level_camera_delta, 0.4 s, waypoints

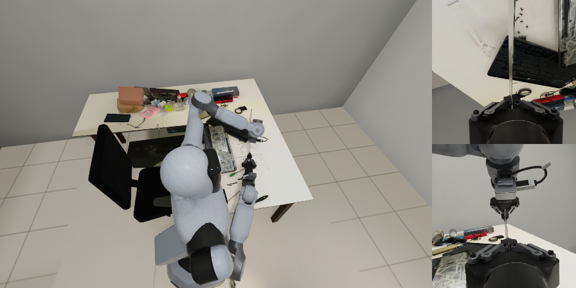R 217 991 700, 15 3 99, 99 7 -15, 2. L 252 989 933, 7 68 73, -99 -6 15, 2. Camera 1192, 0 79 61, 100 0 0

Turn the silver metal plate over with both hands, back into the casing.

R501506499501497534498 L491508501502496535498
